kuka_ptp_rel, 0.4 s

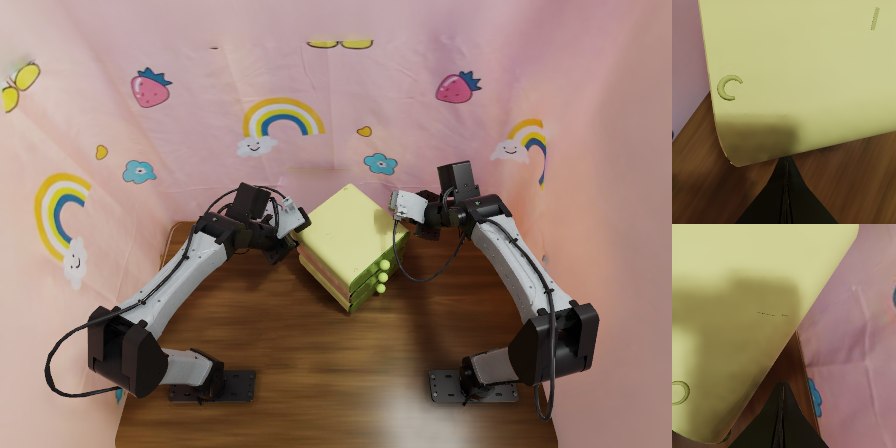R joints 14 83 75 -47 -24 -63, 342 -155 219, 40 51 -76, 91 -20 35, 0. L joints -25 81 68 -47 20 28, 291 112 189, 29 -52 -81, -85 -52 3, 0. Camera -133 -6 967, 52 2 -85, 0 -100 -2

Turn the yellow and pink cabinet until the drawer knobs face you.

R: PTP_REL {A1 7.20, A2 -11.21, A3 -8.39, A4 -0.27, A5 4.12, A6 6.28}
L: PTP_REL {A1 1.43, A2 11.82, A3 11.83, A4 -0.49, A5 0.49, A6 1.11}
